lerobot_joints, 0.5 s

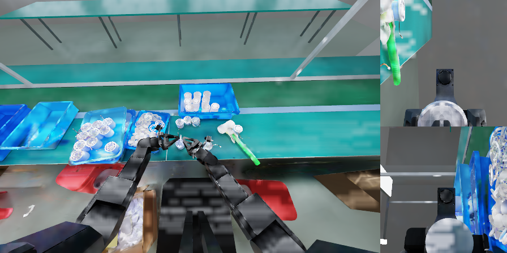R joints 9 1 26 -78 -87 21 20, 434 57 165, 67 74 0, 0 0 -100, 45. L joints 1 -15 -13 68 106 -23 -70, 451 99 163, 24 -97 -1, 1 -1 100, 2. Torso joints 0. Base. Camera 215 24 692, 50 1 -87, -1 -100 -1
{"right_j1.pos": 9.2, "right_j2.pos": 1.3, "right_j3.pos": 26.5, "right_j4.pos": -77.5, "right_j5.pos": -86.8, "right_j6.pos": 21.2, "right_j7.pos": 20.5, "right_grip.pos": 45, "left_j1.pos": 0.7, "left_j2.pos": -15.4, "left_j3.pos": -12.6, "left_j4.pos": 68.4, "left_j5.pos": 106.2, "left_j6.pos": -23.1, "left_j7.pos": -69.7, "left_grip.pos": 2, "t1.pos": 0.0, "forward.pos": 0.0, "left.pos": 0.0, "turn_left.pos": 0.0}

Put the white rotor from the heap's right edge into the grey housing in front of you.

{"right_j1.pos": 6.5, "right_j2.pos": 0.6, "right_j3.pos": 27.9, "right_j4.pos": -75.1, "right_j5.pos": -88.0, "right_j6.pos": 21.0, "right_j7.pos": 20.8, "right_grip.pos": 45, "left_j1.pos": 0.7, "left_j2.pos": -15.4, "left_j3.pos": -12.6, "left_j4.pos": 68.4, "left_j5.pos": 106.2, "left_j6.pos": -23.1, "left_j7.pos": -69.7, "left_grip.pos": 0, "t1.pos": 0.0, "forward.pos": -0.3, "left.pos": 0.0, "turn_left.pos": 0.0}
